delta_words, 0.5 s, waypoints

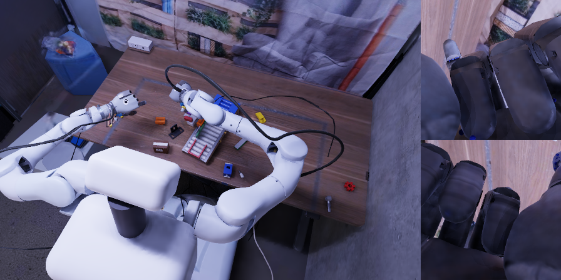R -119 978 774, 24 91 34, 49 19 -85, 51, tips -56 -133 241, -51 -195 242, -19 -135 143, 4 -133 146, 21 -137 140. L -349 1083 836, -5 72 70, 70 -47 53, 50, tips -86 136 217, -86 199 218, -35 142 113, -14 142 110, 7 145 107. Camera 1221, 0 86 51, 100 0 0

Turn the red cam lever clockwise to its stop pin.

R right 4 down 91 near 5 tipaway 3 ccw 32 tipright 15 open 2t500500500m500500500 L right 0 tipaway 0 close 1t500500500i500500500m500500500
